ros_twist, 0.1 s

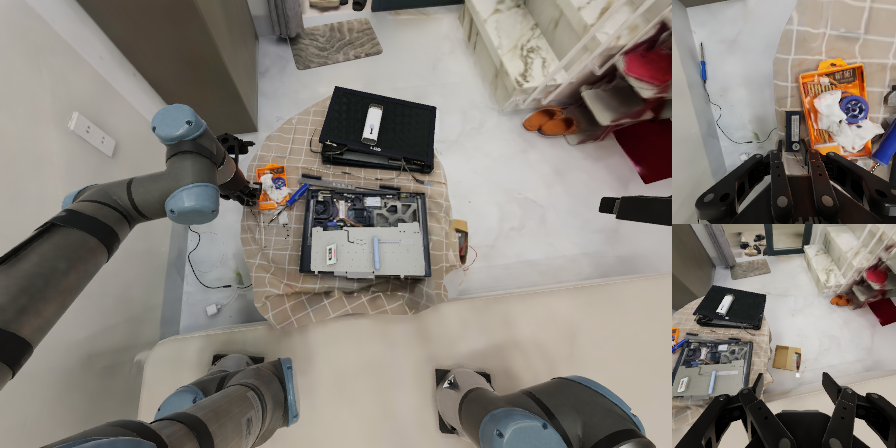R 374 -370 325, 48 -1 -88, 0 -100 1, 88. L 493 312 13, 0 0 -100, 4 -100 0, 32. Camera 228 23 628, 32 4 -95, 5 -100 -3

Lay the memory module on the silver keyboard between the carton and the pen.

right_twist: {linear: {x: 0.000, y: 0.000, z: 0.000}, angular: {x: 0.00, y: 0.00, z: 0.00}}
right_gripper: {position: 0.088}
left_twist: {linear: {x: 0.000, y: 0.000, z: 0.000}, angular: {x: 0.00, y: 0.00, z: 0.00}}
left_gripper: {position: 0.000}
